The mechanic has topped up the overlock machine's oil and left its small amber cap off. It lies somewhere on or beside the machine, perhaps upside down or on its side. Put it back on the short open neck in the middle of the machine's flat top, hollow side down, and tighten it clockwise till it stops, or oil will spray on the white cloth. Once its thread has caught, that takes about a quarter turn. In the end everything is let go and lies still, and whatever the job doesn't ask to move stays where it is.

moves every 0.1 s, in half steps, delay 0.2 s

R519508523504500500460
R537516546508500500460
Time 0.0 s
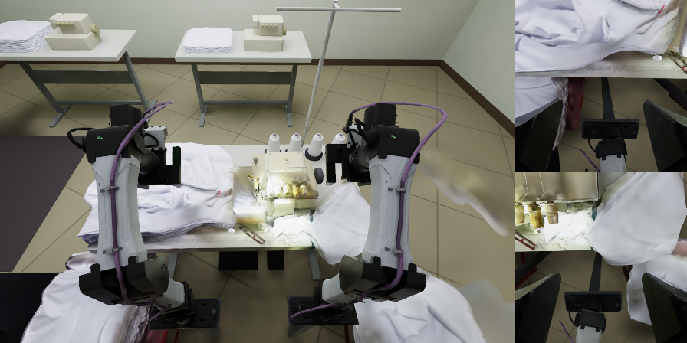C550 R563637350499587549600502499087 L437636350502590543600496505087

R552522565510498499469
R550530579514494501491
R539534584518492501495
R535536586522490501500
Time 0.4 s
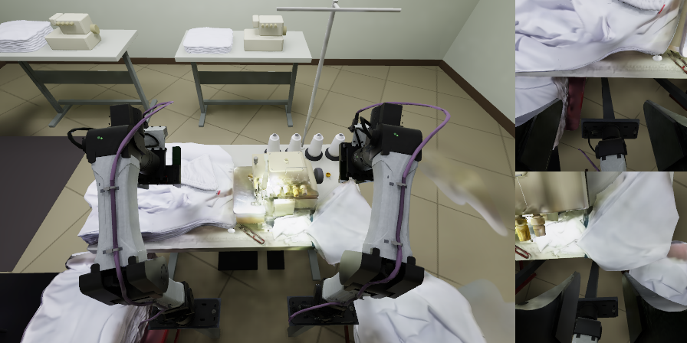C550 R571640357501586551600502496041 L437636350502590543600496505087

R522520565520490499500
R522520569522492499500
R522524575522492499500
R527538584522492501500
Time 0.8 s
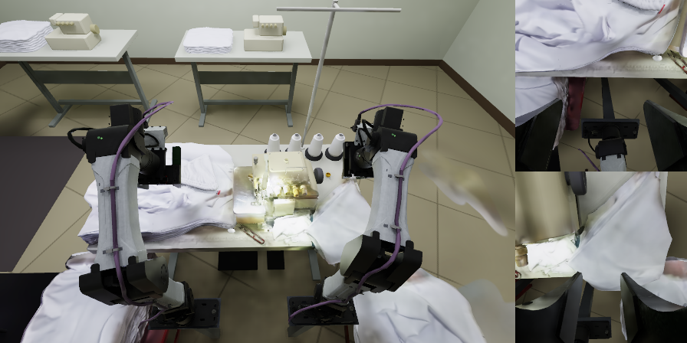C550 R576647367500582557600502497040 L437636350502590543600496505087

R529546590522494501500
R527548590522494499500
R525544592524492499500
R518522571522494499500
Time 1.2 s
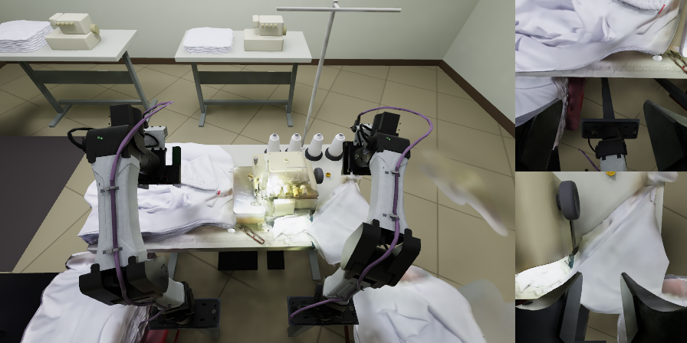C550 R580657377500579561600502498040 L437636350502590543600496505087

R518524569518494499500
R518530571516494499500
R520548577514494499500
R518564577510494501500
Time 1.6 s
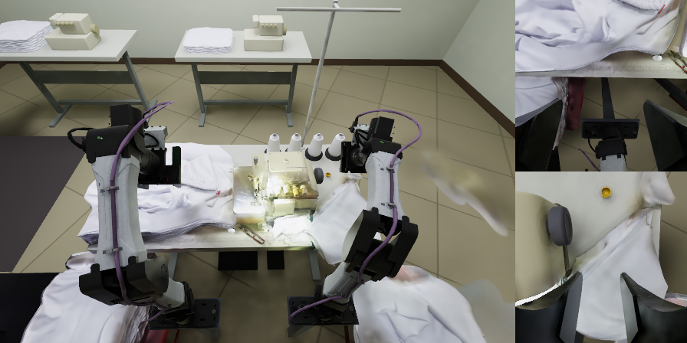C550 R582661386500575566600501499040 L437636350502590543600496505087

R514566577508492500500
R512560577508492500500
R505536558508492498500
R503534556506492498500
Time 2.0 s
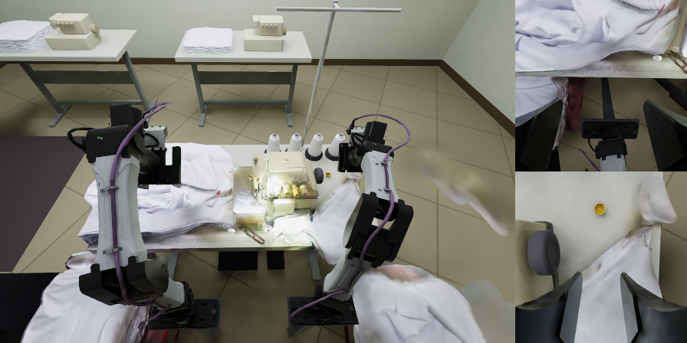C550 R585674395499576565600502499040 L437636350502590543600496505087

R503536560504492498500
R502550570502492498500
R499534558502492498500
R493528552502494496500
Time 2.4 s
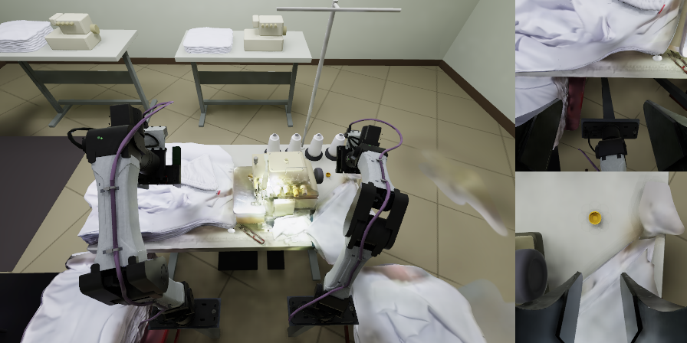C550 R587684401498578563600503499040 L437636350502590543600496505087

R495516548502494494500
R497518552502494494500
R497524546500496494500
R500522536500496494500
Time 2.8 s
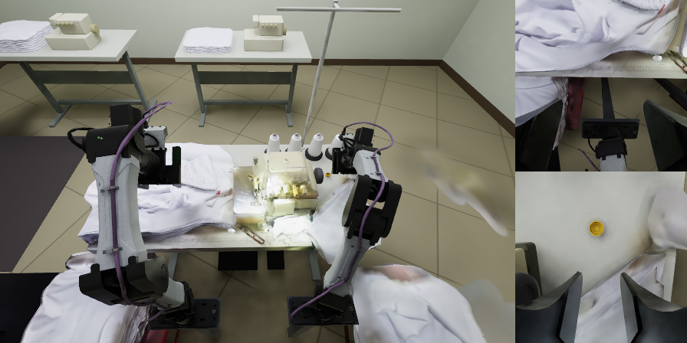C550 R585691406496580560600504502040 L437636350502590543600496505087

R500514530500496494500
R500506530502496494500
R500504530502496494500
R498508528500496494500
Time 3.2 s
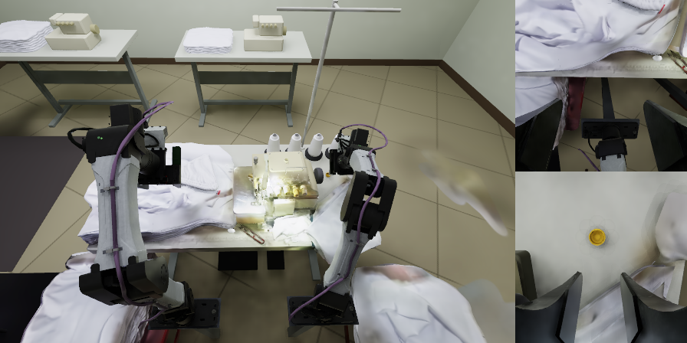C550 R585696407496581558600503502040 L437636350502590543600496505087

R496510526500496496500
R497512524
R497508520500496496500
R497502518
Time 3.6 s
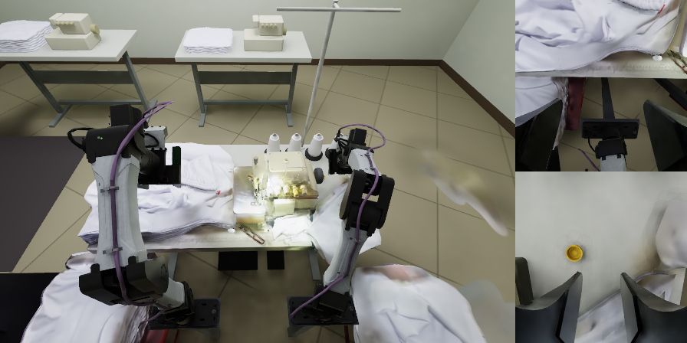C550 R585698409496582557600503502040 L437636350502590543600496505087

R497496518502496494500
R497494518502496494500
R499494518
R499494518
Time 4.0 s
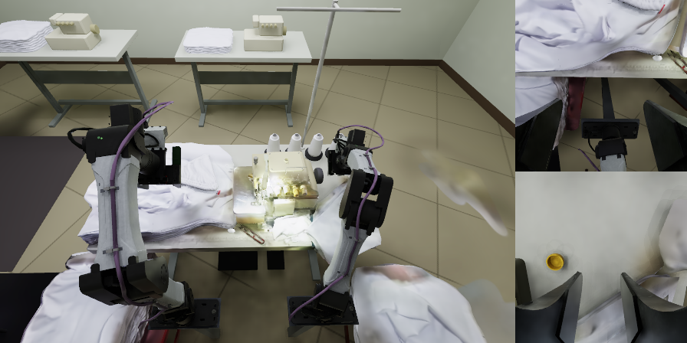C550 R585699409496582557600503502040 L437636350502590543600496505087

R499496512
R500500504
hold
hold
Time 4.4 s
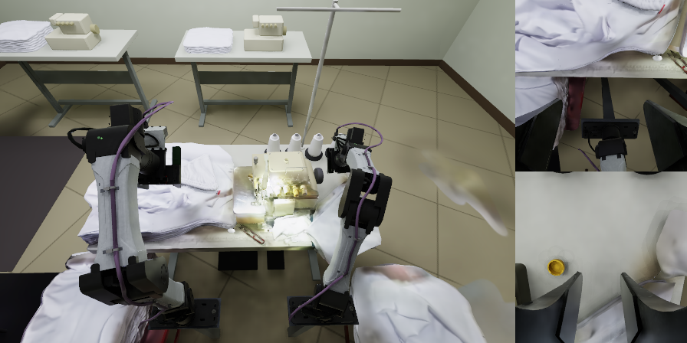C550 R585698411497581558600501504040 L437636350502590543600496505087

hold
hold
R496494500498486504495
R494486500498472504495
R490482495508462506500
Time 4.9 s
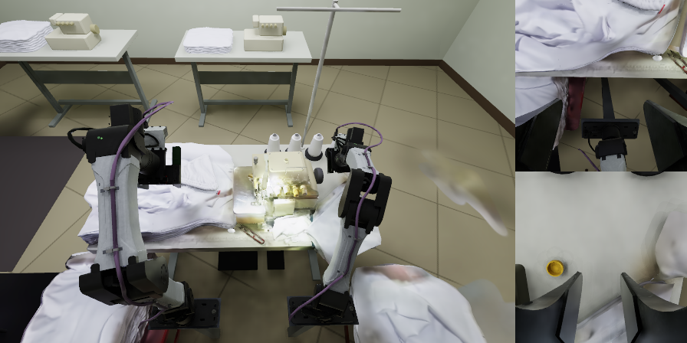C550 R585698412497582558600500505039 L437636350502590543600496505087

R481484485513456513500
R477488479519454517500
R477484477525454519500
R477468483533454520500
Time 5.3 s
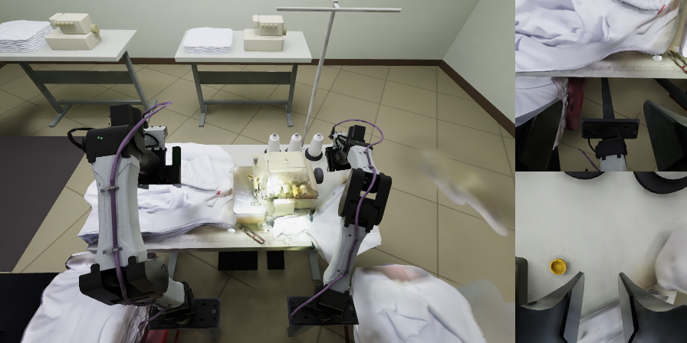C550 R583699411482580557597503525036 L437636350502590543600496505087

R473450490539454520500
R472438494543454521500
R472438494545454523500
R471444490543454525500
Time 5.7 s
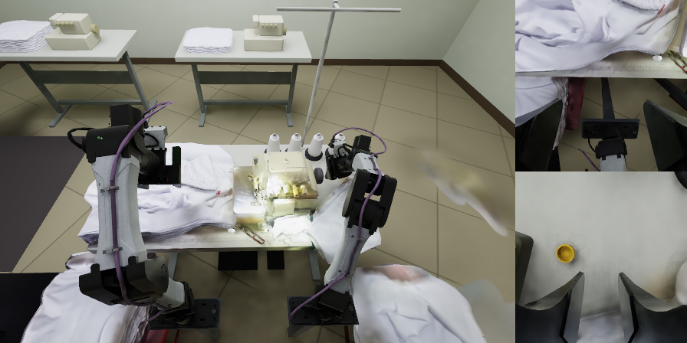C550 R580701410464572559589508544036 L437636350502590543600496505087

R471452484540452528500
R471458484536452530500
R469468480532452532500
R473480482520464527500
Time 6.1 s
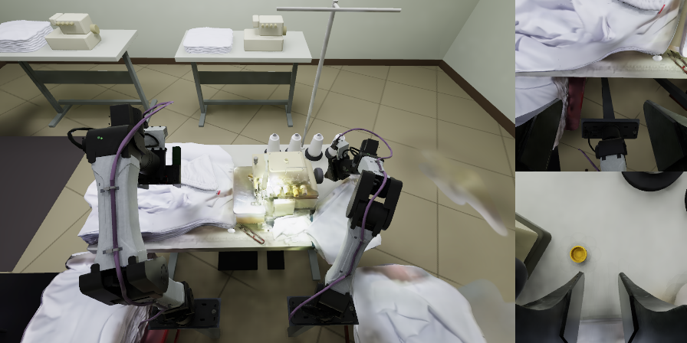C550 R577696410446558561578507563036 L437636350502590543600496505087

R473494478516466529500
R475498477514464533500
R481494479512470531500
R485492475506480526500
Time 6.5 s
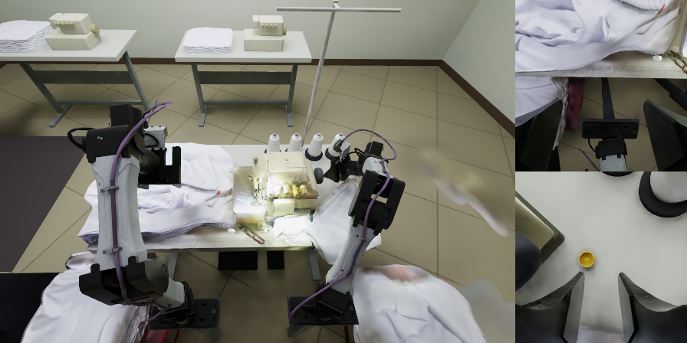C550 R575697411432548555565506576036 L437636350502590543600496505087

R482486471503490522500
R483480479501494518500
R487480483501496516500
R489482483499498516500
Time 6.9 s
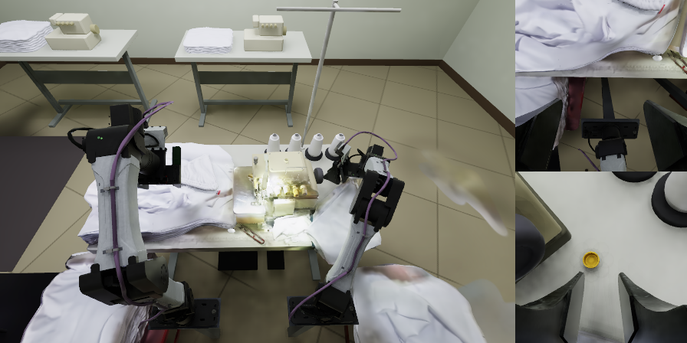C550 R574698410427544552561507579036 L437636350502590543600496505087

R493484486501498514500
R497486490501500510500
R496490492500500508500
R494494494
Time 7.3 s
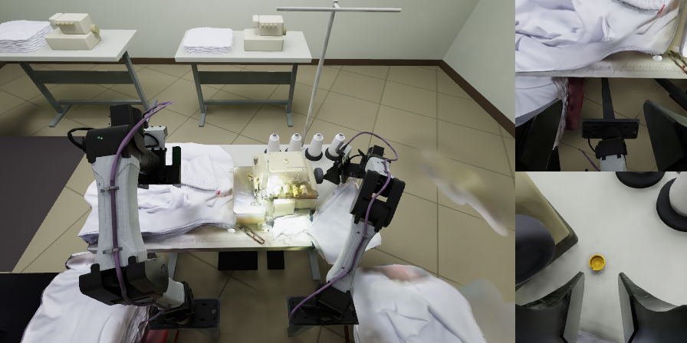C550 R573696408424540552560510580036 L437636350502590543600496505087

R494498496
R496500496
R498500498
hold
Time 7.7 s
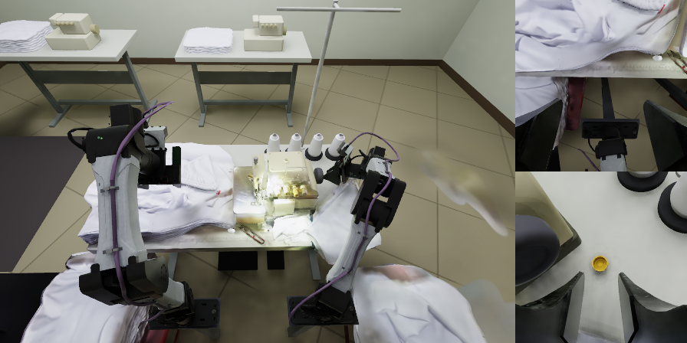C550 R572696408423539551559511580036 L437636350502590543600496505087

R500496502
R500496502
R500494502
R502496502
R500496502
R502496502
R502496502
R502496502
R500496502
R500496502
R502496502
R502496502
R494514506502494500500
R485528509502490502500
R487530511502490502500
